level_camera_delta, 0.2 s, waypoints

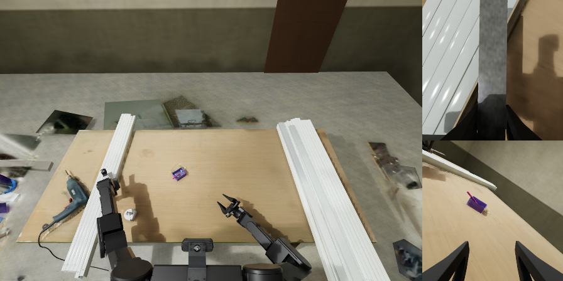R 48 1140 565, -74 -4 67, 58 -53 62, 49. L -598 1157 650, -19 90 39, 89 -1 46, 28. Camera 1250, -1 75 66, 100 1 0

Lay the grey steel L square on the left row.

R500500501500500500501 L440510480498516501472
